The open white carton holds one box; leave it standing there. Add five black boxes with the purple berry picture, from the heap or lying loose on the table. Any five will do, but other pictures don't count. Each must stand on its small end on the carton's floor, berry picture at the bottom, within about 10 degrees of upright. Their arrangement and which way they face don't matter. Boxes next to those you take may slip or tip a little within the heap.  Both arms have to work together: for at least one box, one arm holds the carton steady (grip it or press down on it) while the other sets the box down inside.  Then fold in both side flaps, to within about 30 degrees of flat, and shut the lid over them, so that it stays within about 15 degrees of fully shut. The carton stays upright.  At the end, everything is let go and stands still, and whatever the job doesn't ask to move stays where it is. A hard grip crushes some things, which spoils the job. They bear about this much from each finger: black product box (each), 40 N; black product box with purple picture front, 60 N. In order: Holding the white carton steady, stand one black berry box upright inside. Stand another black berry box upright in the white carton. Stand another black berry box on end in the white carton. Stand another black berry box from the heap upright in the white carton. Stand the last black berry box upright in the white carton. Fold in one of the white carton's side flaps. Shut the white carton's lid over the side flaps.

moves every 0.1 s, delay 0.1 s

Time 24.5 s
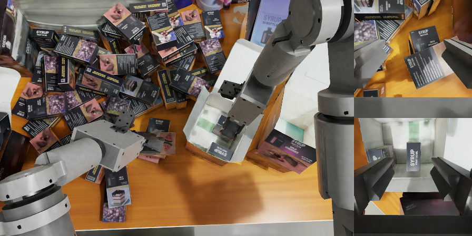C574 R537648292500600499549500587047e563594233 L480660293521589540594494465067e396598227

L471503510498492503500e494497505
L496500502
hold
hold
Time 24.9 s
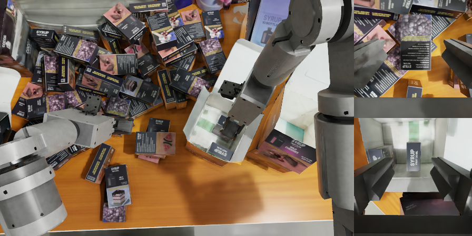C574 R537648292500600499549500587047e563594233 L466662299510591539598499479067e392596230

hold
R496496500500503502500 L502504501
R493493501500506504500 L503508502500501501500
R491493501500507505500 L504509502
R491493501501507505500 L504510502501501500500
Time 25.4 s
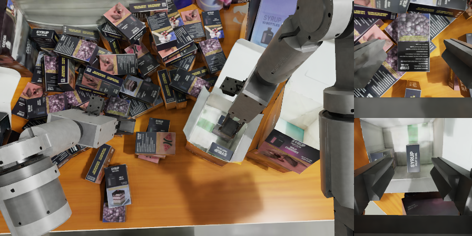C574 R536646293497600500554502584047e563594233 L468664299510592539598499478067e393596230

R491493500501507504500 L503510503
R491492500500507504500 L503510503e500494505
R492493500500507505500 L502510503e499493507
R492493501500508505500 L501510505
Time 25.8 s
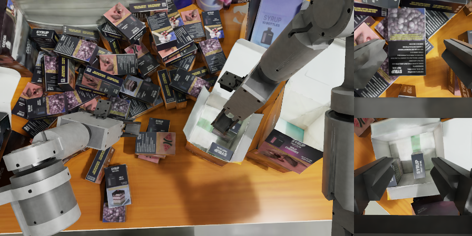C574 R532642294490600502563505578047e561594232 L470669299511591539597499476067e394596230

R491493501500508505500 L501510505
R490493500501507505500 L501510504
R491492500501507504500 L501509504
R491493501500507504500e501501500 L501510504
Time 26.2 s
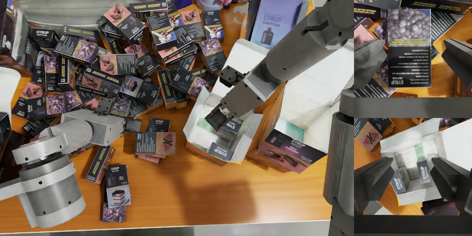C574 R528639294484599504571509570047e560594231 L470673302510591540597499477067e395595231

R491493501500507505500e503501500 L501505503500500501494e500494505
R491493501501507505500 L500501501500500501494e498493507
R492493501501507504500 L500499501500501500488
R491492500500507504500 L500500500500500500488
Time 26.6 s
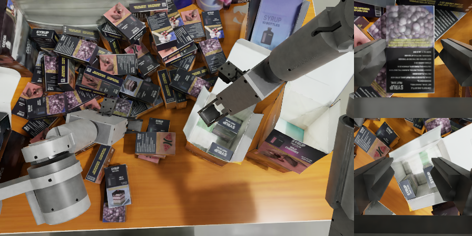C574 R524636294478597507577513562047e559594230 L470675302510591539597500477060e396593232

R491492500500508505500 L500500500500500500488
R491493501500507505500 L500500500500500500488
R491493501500507505500e502503498 L499500501500500500494
R491492501501508504500e504504498 L500500500500500500494
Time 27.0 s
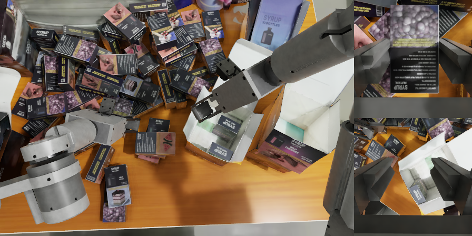C574 R520632295472595510583519553047e557595229 L470675302510591539597500476051e395593232

R491493500501507504500 L500500500500500500494e497495505
R491493500501507505500 L500500500500500500504e496495506
R491493501500507505500 L500494501
R491493501500507504500 L500489500
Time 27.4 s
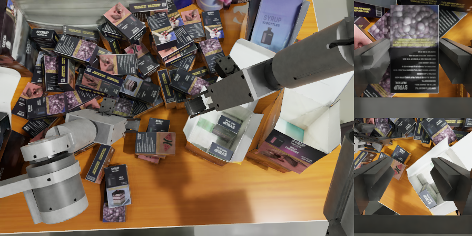C574 R517629295467593515587524543047e557596227 L470675302510591539597500476051e395592234

R491492501501507504500e502504497 L500488500
R491492500501507505500e505505498 L500489501
R492493501500506504500 L500489501500499499500
R492493501500506504500 L501488501500498498500
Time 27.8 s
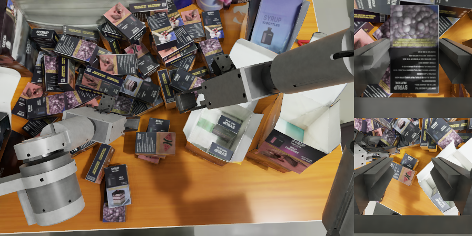C574 R513626296463591519589530533047e556597225 L471670302510591539597500476051e394590235

R492492501501505503500 L502489500499495496500
R492492501501505503500 L504489500498493494500e494496505
R492492500500503502500e505500504 L505489500498492492500e492496505
R492492500e508498509 L505490501498491491500
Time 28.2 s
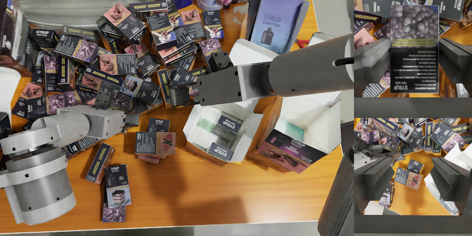C574 R509622296460589523590534527047e554597224 L472665302513591538599492485051e392589236

R493491501 L503492500498495495500
R493491501 L500493500
R496495501 L500496500
Re504501502
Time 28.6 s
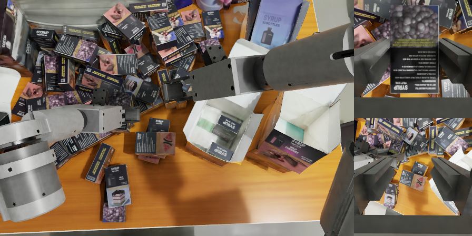C574 R507619297460588524590534527047e555596227 L473662302517591537599485491051e391589237

hold
hold
hold
hold
